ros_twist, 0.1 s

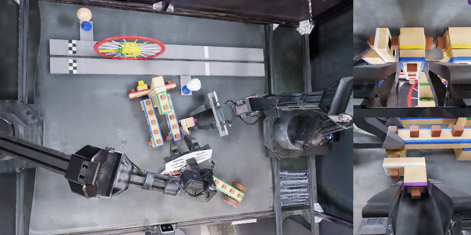R 41 -96 18, -24 84 -49, 96 27 -1, 31. L -5 -32 49, 68 18 -71, -25 97 1, 31. Camera -4 197 870, 7 -27 -96, -2 -96 27

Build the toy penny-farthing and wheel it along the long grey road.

right_twist: {linear: {x: -0.008, y: 0.007, z: 0.010}, angular: {x: 0.01, y: 0.05, z: -0.01}}
right_gripper: {position: 0.000}
left_twist: {linear: {x: 0.000, y: 0.000, z: 0.000}, angular: {x: 0.00, y: 0.00, z: 0.00}}
left_gripper: {position: 0.000}
